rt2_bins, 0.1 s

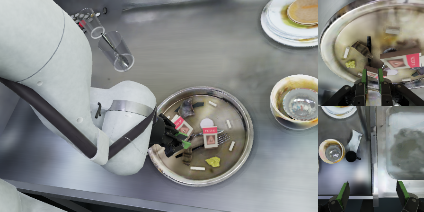R 346 -353 384, 44 1 -90, 3 -100 0, 88. L 331 202 39, 20 -44 -88, 89 46 -2, 22. Camera 4 1 721, 51 35 -78, 20 -94 -28

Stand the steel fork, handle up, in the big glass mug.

0 128 128 128 128 128 128 0 128 128 128 128 128 128 190
